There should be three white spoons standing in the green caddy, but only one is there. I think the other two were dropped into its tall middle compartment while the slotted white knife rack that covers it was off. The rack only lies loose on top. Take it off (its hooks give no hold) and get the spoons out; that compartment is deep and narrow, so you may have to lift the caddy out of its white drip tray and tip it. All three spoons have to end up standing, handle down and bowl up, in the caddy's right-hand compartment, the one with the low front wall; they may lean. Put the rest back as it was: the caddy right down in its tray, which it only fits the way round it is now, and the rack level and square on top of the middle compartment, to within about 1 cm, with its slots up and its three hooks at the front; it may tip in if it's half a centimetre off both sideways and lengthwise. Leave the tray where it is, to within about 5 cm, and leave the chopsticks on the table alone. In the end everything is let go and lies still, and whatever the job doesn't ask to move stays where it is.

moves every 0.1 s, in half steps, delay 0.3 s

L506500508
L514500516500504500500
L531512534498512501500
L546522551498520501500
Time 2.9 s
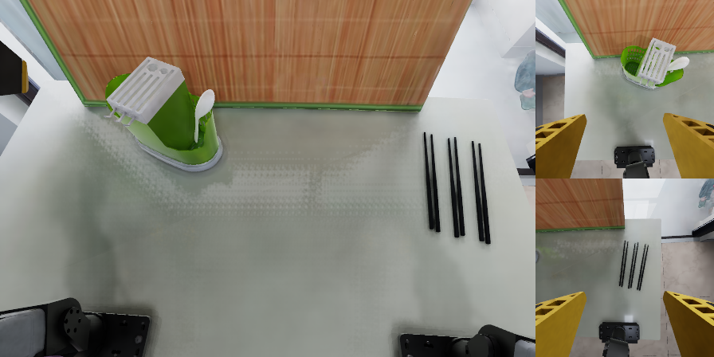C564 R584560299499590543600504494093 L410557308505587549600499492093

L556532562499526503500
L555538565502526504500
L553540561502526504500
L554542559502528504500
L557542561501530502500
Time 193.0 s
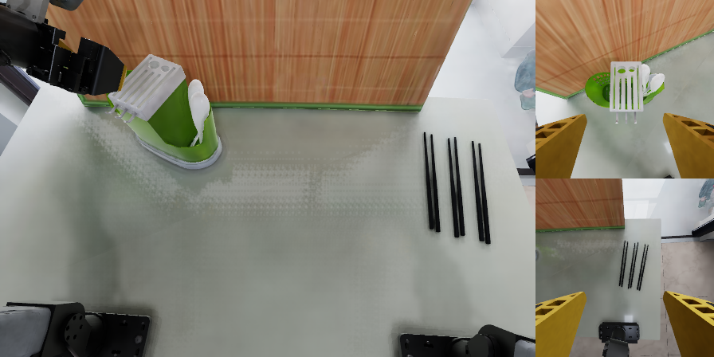C564 R584560299499590543600503494093 L431569328527581551589499454093

hold
hold
hold
hold
hold
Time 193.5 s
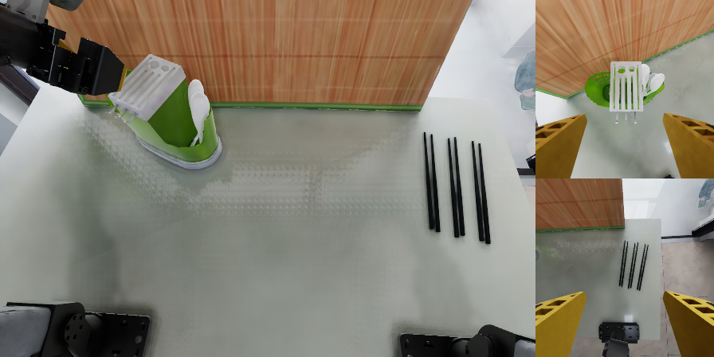C564 R584560299499590543600503494093 L431569328528581551589499454093

done
